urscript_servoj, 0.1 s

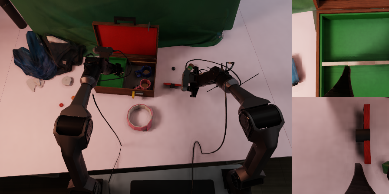R joints 9 115 -76 38 36 -102, 445 -151 59, 34 40 -85, 94 -19 29, 39. L joints -7 120 -100 -1 46 3, 522 209 116, 47 -9 -88, -19 -98 0, 65. Camera -2 56 903, 42 -1 -91, -7 -100 -2
servoj([0.1614, 2.0112, -1.3225, 0.6586, 0.6333, -1.7886]) # right
rq_move(156) # right
servoj([-0.1142, 2.0930, -1.7478, -0.0128, 0.8069, 0.0533]) # left
rq_move(88) # left

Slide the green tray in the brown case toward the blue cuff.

rq_move(155) # right
servoj([-0.1016, 2.0857, -1.7408, -0.0008, 0.8204, 0.0387]) # left
rq_move(86) # left
